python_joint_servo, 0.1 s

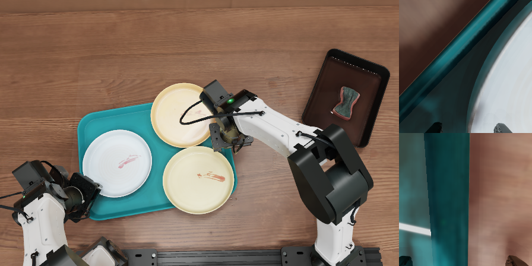R joints 35 117 78 -51 -1 27, 310 -35 17, 5 0 -100, 15 -99 0, 50. L joints 38 70 27 -40 21 -20, 178 313 30, 33 -22 -92, 77 -50 39, 29. Camera 27 41 900, 33 0 -94, -2 -100 -1
right.servo_j([0.612, 2.041, 1.355, -0.885, -0.009, 0.463])
right.gripper.move(0.050)
left.servo_j([0.670, 1.218, 0.470, -0.702, 0.361, -0.343])
left.gripper.move(0.029)

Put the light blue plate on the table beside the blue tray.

right.servo_j([0.612, 2.042, 1.354, -0.884, -0.009, 0.463])
left.servo_j([0.667, 1.218, 0.467, -0.701, 0.374, -0.348])
left.gripper.move(0.028)
